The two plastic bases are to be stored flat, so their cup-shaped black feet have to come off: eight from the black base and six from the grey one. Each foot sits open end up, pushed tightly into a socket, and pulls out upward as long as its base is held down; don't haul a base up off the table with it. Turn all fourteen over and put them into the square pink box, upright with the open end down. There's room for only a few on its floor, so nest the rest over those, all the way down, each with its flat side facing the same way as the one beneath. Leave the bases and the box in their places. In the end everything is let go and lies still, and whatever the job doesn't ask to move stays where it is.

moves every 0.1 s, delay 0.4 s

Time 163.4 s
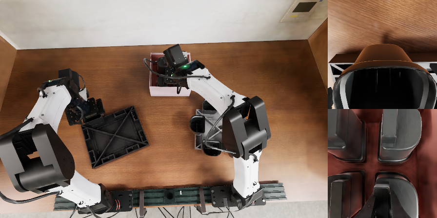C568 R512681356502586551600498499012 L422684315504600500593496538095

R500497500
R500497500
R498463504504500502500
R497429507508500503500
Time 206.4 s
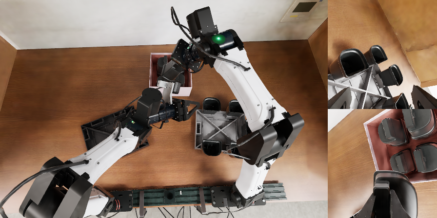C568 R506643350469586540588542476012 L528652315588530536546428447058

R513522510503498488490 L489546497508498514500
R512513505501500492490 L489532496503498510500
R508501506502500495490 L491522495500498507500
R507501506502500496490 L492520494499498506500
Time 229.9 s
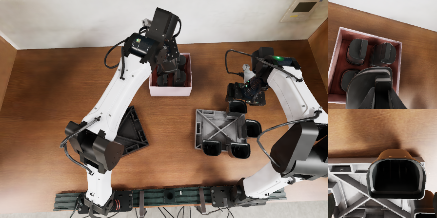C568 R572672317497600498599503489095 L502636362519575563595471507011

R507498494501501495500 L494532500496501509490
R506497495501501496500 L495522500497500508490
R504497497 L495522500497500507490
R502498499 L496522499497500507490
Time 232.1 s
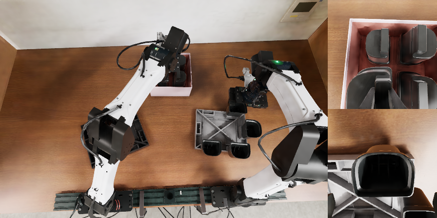C568 R575673314503600498600496491095 L500656365501581558600499500011

hold
hold
hold
hold
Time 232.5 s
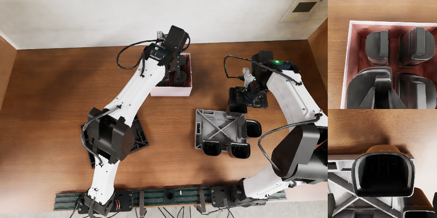C568 R575673314503600498600496491095 L500655365501581559600498500011

R500509499 L498503497500501499490
R499518499499499500500 L496506493500502499490
R499526497 L496515492
R499529497 L497515491
R499525496 L498504494502502498490
R499522495497499500500 L497497495502502498490
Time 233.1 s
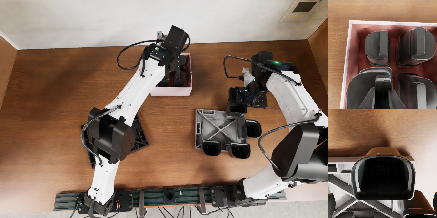C568 R575674315504600499600496491095 L500657365501581558600498500011

R499516497497499500500 L498489496503502498490
R499512496496499501500 L498484497503502498490
R499510497497499501500 L498482497503501498490
R500510497497499501500 L498481497503501498490
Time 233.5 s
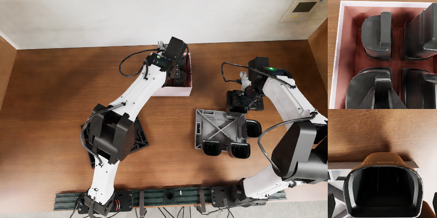C568 R575680315504600501600496491095 L499668364500583556600500499011

R500509497496499500500 L498481497503501497490
R500508497496499500500 L498481497503501497490
R500507498 L498484498503501498490
R500504499 L499490500
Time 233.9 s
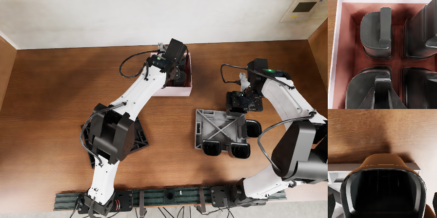C568 R575682315504600501600496491095 L499669364501583556600500499011

hold
L499504499
L499505499
L499503500
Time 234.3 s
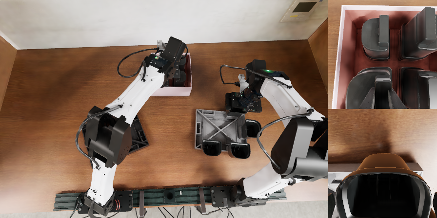C568 R575684314503600499600496491095 L500664363503581558600498498011

hold
R500498501
R500498501
R500498502
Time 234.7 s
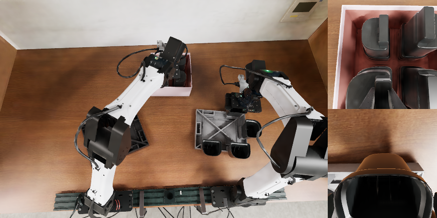C568 R575684314503600498600496491095 L500664362503582558600498497011

R500498502
R500498502
R500498502
R500498502
R500498502
R500499502
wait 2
L500503501
L500506501
L500510500
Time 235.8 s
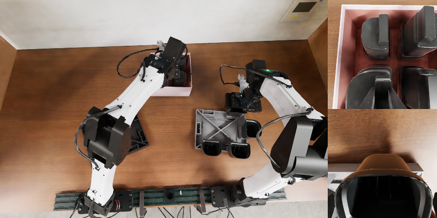C568 R575684314503600498600496491095 L500664362503582558600498497011

L499515497
L498517496
L497518496497500501490
L498514497
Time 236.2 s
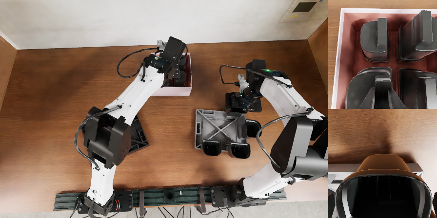C568 R575684314503600498600496491095 L500664364504580559600497497011

L498515496497500501490
L498516497497500502490
L498519496497500502490
L498521496496500502490
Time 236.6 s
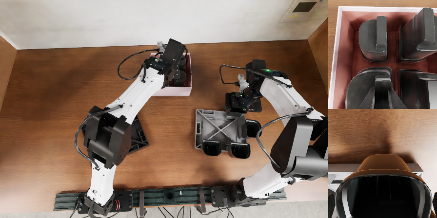C568 R575684314503600498600496491095 L500666364504580559600497497011

L498524496496500502490
L498524496496500502490
L498527496495500503490
L498528495495500503490
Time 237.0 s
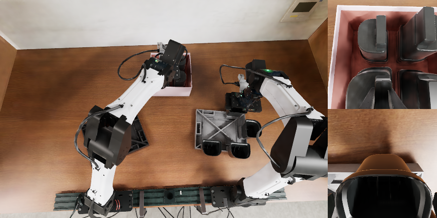C568 R575684314503600498600496491095 L500667364504580560600497497011

L499529496495500503490
L498531496494500503490
L498532496495500503490
L500532497496500502490
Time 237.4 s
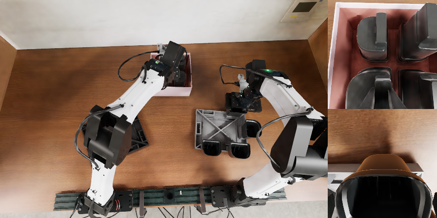C568 R575684314503600498600496491095 L500668364505580560600496497011

L500532497496500502490
L499533495495500503490
L500500500500500500490
L500500500
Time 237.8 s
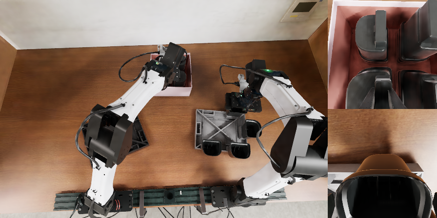C568 R575684314503600498600496491095 L501670364505580560600496497011

hold
hold
L501488500502500499490
L501475500505500497490
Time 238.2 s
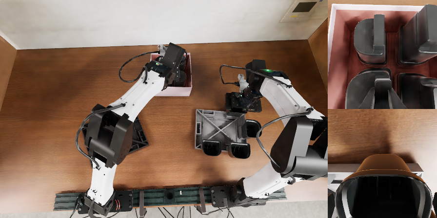C568 R575684314503600498600496491095 L501670365505579562600496497011

L499479498503500498490
L497484496502500499490
L496497495500500500490
L496509493497500502490
L497510493497500502490
L497506495
L497506495
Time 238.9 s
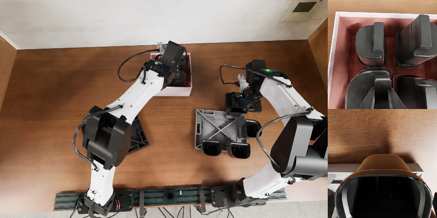C568 R575684314503600498600496491095 L501666365506577563600495497011

L497506495
L497506495
L497506495
L498504496
L498502497
L498501498
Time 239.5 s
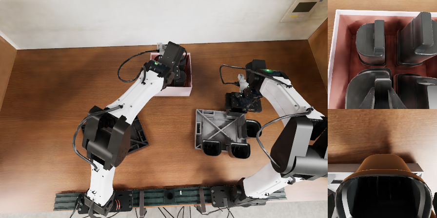C568 R575684314503600498600496491095 L501667365506578563600495497011

hold
L500497500
L500497500
L500497501
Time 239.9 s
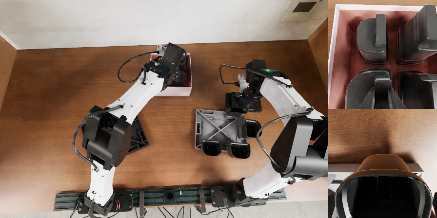C568 R575684314503600498600496491095 L500668364505579562600496497011

L500496501
L500497501
L500497501
L500497501
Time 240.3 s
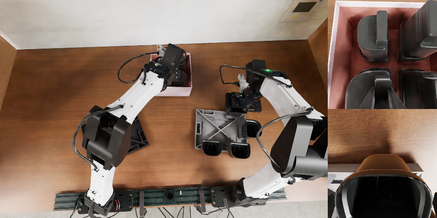C568 R575684314503600498600496492095 L500669363505579561600496497011

L500497501
L500497501
L500497501
L500498501
hold
L500502501
L500505501
L500508500499500501490
L500511500
L500514499497500501490
L499517499497500502490
L500520499496500502490
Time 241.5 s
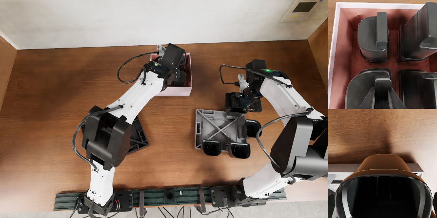C568 R575684314503600498600496492095 L500668363505579561600496497011

L499523499496500502490
L499526499495500502490
L499529499495500503490
L500531498494500503490
L500534498494500503490
L499536498493500503490
L499537498493500503490
L500534499494500503490
L502532499495500502490
L502532499495500502490
L501532499495500502490
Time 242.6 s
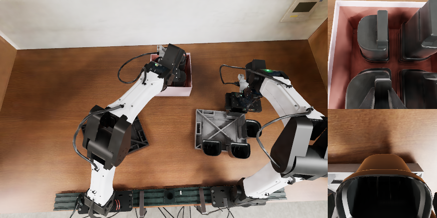C568 R575684314503600498600496492095 L500670363504579561600497497011

L500531500495500502490
L500529500495500502490
L500529500495500502490
L501529499495500502490
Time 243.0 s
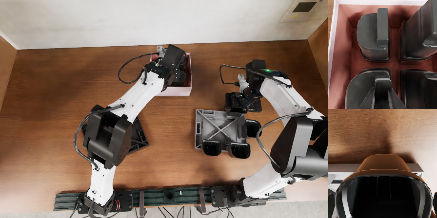C568 R575684314503600498600496492095 L500670363504580560600497497011

L501523500496500502490
L501512500
L501503501
L500502500
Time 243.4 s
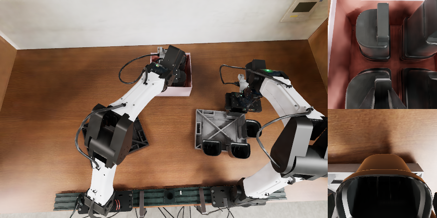C568 R575684314503600498600496492095 L500674363503581559600498497011

L501502500
L501502500
L500502500
L500502500
